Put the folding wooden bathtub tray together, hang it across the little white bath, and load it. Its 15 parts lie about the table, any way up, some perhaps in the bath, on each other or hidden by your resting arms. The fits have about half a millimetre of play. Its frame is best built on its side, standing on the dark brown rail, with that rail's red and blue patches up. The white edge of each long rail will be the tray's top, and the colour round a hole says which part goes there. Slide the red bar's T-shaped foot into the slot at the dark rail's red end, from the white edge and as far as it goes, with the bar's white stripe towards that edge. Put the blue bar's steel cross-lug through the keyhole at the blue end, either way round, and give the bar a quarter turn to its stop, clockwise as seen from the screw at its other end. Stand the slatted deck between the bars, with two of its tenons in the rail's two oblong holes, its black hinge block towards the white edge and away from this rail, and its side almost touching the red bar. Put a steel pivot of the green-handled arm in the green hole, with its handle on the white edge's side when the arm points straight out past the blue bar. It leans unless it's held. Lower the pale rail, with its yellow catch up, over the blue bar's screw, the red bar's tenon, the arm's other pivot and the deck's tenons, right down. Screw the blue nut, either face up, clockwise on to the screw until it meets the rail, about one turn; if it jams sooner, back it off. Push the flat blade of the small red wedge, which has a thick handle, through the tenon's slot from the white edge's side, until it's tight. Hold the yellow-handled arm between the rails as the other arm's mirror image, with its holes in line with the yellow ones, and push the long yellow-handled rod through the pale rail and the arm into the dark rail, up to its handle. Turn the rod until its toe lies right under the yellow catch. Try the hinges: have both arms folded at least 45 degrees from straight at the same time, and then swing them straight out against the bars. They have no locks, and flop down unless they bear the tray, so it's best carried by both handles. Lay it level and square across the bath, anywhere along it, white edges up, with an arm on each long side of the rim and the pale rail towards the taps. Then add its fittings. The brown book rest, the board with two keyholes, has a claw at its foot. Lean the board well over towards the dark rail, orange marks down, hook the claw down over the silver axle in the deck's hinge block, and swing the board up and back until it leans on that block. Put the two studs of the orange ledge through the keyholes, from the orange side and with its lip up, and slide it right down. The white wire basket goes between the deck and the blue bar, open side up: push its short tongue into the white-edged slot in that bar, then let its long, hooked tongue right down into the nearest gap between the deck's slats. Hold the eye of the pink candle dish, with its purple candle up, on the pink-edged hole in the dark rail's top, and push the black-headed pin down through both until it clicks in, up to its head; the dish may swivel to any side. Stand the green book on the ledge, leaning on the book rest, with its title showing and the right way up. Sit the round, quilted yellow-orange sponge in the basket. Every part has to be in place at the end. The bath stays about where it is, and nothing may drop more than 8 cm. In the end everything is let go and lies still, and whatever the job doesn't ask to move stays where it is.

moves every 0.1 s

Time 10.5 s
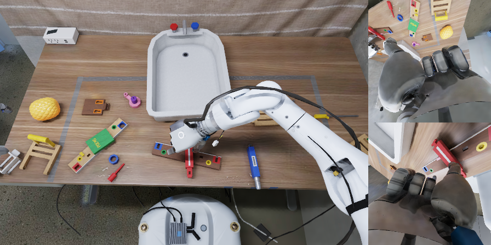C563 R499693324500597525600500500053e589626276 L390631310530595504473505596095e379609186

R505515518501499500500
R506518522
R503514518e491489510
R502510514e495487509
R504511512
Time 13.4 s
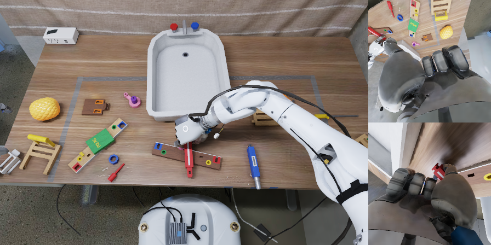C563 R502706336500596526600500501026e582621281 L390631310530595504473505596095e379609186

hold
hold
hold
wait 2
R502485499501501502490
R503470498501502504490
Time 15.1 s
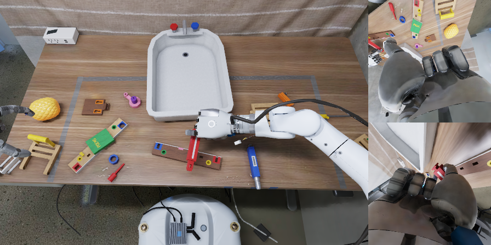C563 R510688336472587540590538480026e609626259 L400636311524597503477503597095e379610185

R504492500502505509490 L529517502500504503495
R507491500502506510490 L535521502499504504500
R505495498501505507490 L526515501499503503500
R505495499501505507490 L526514500500504503500
R505492499502505509490 L529517502500504504500
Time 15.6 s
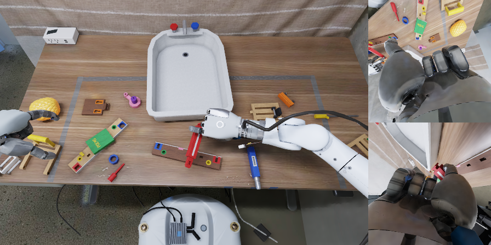C563 R512683337463580547581553474026e614627251 L413645312517598502482501598091e379609186

R507492499503506510490 L536521501499505504500
R505496498502504507490 L526515501500504502500e499503506
R505496498501504507490 L526515500500504502494e499503507
R505492500502505509490 L529516503500504503494
R507491500502506510490 L536518502500505504500
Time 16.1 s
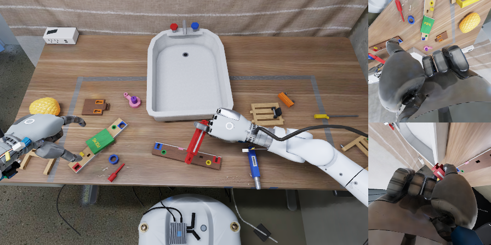C563 R515679337456571555569566470026e617628244 L427653313512599502489499599084e378609191

R504496498501504507490 L526514501500504503500
R504496498501504507490 L526516500499504503500
R505492500502505509490 L528518502500503504500
R507491500502506510490 L535520500500505504500
R505495499501504507490 L526515499499504502500
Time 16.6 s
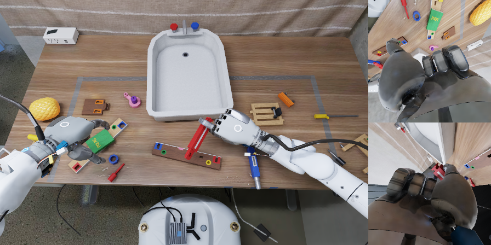C563 R517675337451563561556576467026e618630239 L440661314505600502495498600084e376605200

R504495498502504507490 L525515500499504503495e498501520
R505491500503505509490 L528517502500503504495e498499527
R506492499502506510490 L536519501500505504500
R504496499501504507490 L526514500500504503500
R503495498501504508490 L525514500500504503500
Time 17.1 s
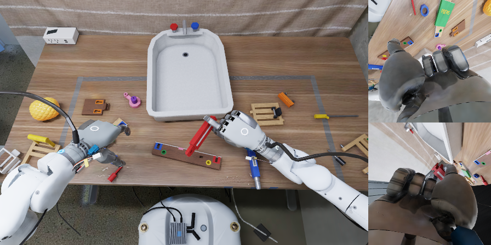C563 R520671337449553567543584466026e618633235 L453669314499600502501498600079e376603212

R504491500502505510490 L529516503500504503500
R505491500503506510490 L534518502500505504500
R503495499502504507490 L527513504500504503500e505549525
R503494499501504508490 L537515505500505504494e512568528
R504491501502505510490 L548518505500506504494e521576532
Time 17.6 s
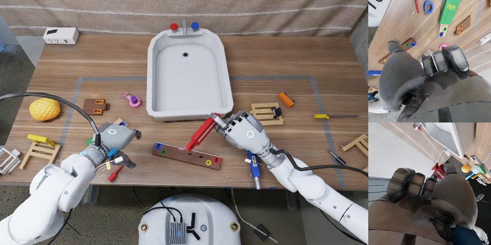C563 R522668337448544573529590467026e617636232 L458675314493600502504498600076e377612220

R505491501503506510490 L557520505500508503500e528573536
R503495500501505507490 L550515502500507502500e524551529
R503495500501505507490e492515489 L541515500499506501500
R504491500502505510490e489518487 L532516503500504503500
R506490500503506511490 L535520503500505504500
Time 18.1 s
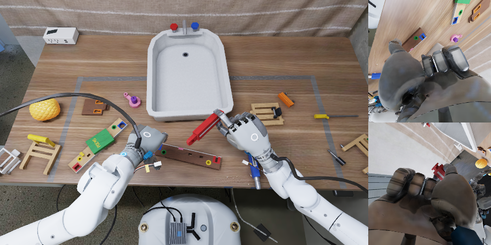C563 R525663338449531580510595469026e613643227 L479684316486599504513497599073e390638232

R505495500502505507490 L527515501499504502500
R504494500502504507490 L525514501499503502500
R506491501502505510490 L528515504500503504500
R506490501502506511490e482522484 L535520502499505504500
R503494500501505507490e483520484 L525514501500504503500
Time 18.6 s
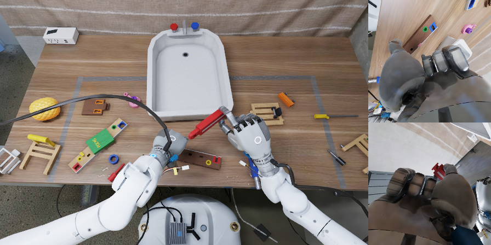C563 R527658338452521585494596473026e607649224 L493692316481598505519499598073e402648239

R506496501501505508490 L522513502500503503500
R506494501502505508490 L523513503500503503500
R504494501502505507490 L524513501500503502500
R503495501501504505490e484514488 L518510501500503502500
R503496501501503505490e483514486 L514508501500502502500
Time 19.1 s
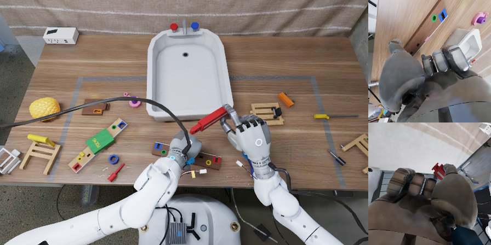C563 R529656338456514589483596477026e602655220 L502698316477597506524499597073e410652243

R505497501500503505490 L511506503
R504499501500502503490 L508504502500501501500
R503496500501502504490 L504501501
R504494500502503506490e480513489 L501498501
R504494501502504507490e474516486
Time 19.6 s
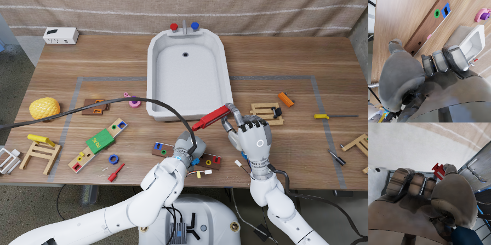C563 R530654338459508591474594480026e595660216 L505700317475597507525500597073e413653244

R507495502501505507490
R506494502501505507490
R503496500501503505490e477511489
R502499500501502503490e485507493 Le498496505
R504501501 Le498497505
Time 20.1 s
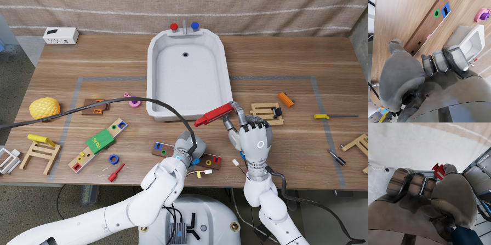C563 R532652339463503593466593483026e585665212 L505700317475597507525500597073e413653245

hold
hold
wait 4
L495508508
L491514513
L487516515
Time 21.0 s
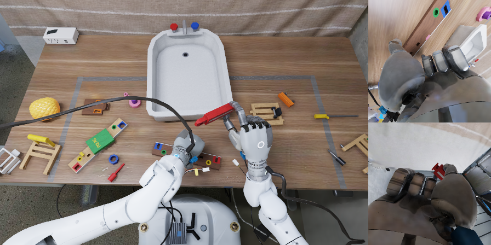C563 R532652339463503593466592484026e585665212 L503703320476597507525499597073e412652245

L492509510
L494508507
L494509506
L493511505
L494510503
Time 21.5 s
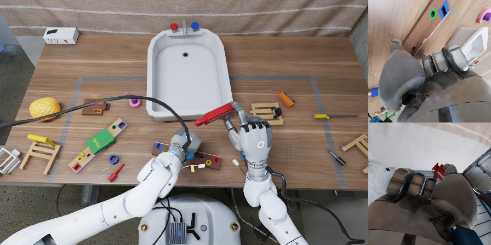C563 R532652339463503593466592484026e585665212 L501706323476597508525499597073e411652245

L496509502
L497507501
L497507500
L497508500
L496509499
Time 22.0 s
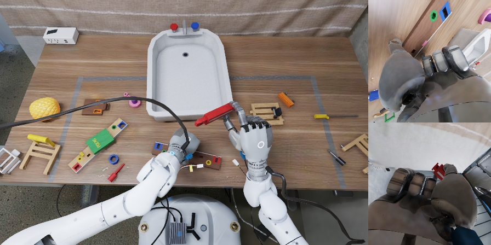C563 R532652339463503593466592484026e585665212 L500709324476597508525499597073e411652245

L497507499
L498504499
L499502499
L499503499
L499503499
L499503499
L499502499
L499502499
L499503498
L498504498
L498504498499500500460
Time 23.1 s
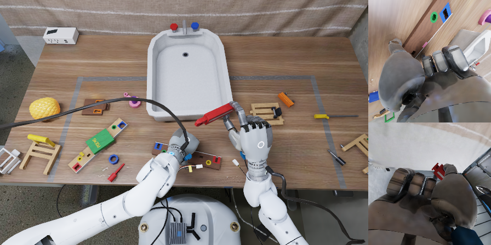C563 R532652339463503593466592484026e585665212 L500710324476597507525499597061e411652244

L498504498499499500460
L498503499499499501460
L498503499499500501460
L498503499499500501460
L498503499499500500460
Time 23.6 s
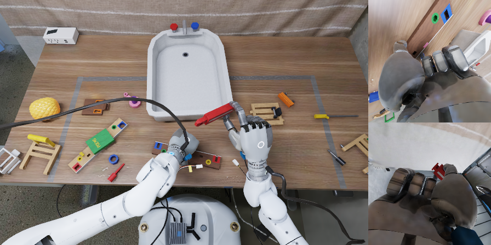C563 R532652339463503593466592484026e585665212 L500710324476597507525499597046e411652244

L498503498
L498503498
L498503498
L498503498
L498503498
L498502498
L498502498
L498503498
L499502498
L499502498
L499503498
L499503498
L499502498
L499502498
L499502499
L499502499
L499503498
L499503498
L499502498
L499502498
L499502498
L499502499
L499503498
L499502499
L499502499
L499489497499503501490
L498475495499506501490
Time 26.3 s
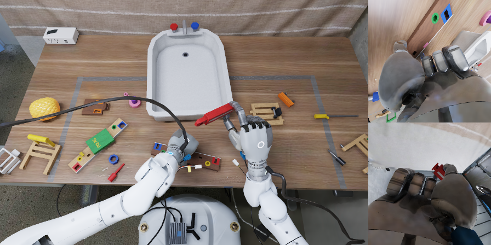C563 R532652339463503593466592484026e585665212 L499709322475597505527502596046e409650245

L500476498501513500490
L502483504503518499490
L500493503502520500490
L499495504502520500490
L498496505502519500490
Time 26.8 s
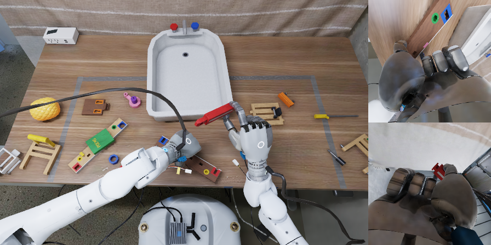C563 R532652339463503593466592484026e585665212 L500705319479597513557501582046e401641248

L498496505502519500490
L499497505502519500490
L499498504502519500490
L499498503501519500490
L500498503501520500490
